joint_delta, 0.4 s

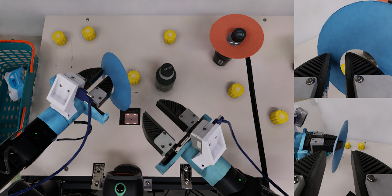R joints 63 49 -17 41 -29 -20, 205 -41 391, 70 71 -8, 68 -69 -26, 35. L joints -32 64 -30 28 -8 -24, 307 88 346, 77 -53 -36, -58 -81 -3, 19. Camera 110 -29 841, 27 1 -96, 1 -100 -1

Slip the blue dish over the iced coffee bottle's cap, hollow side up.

R506556481457465595501 L510519484522400476481
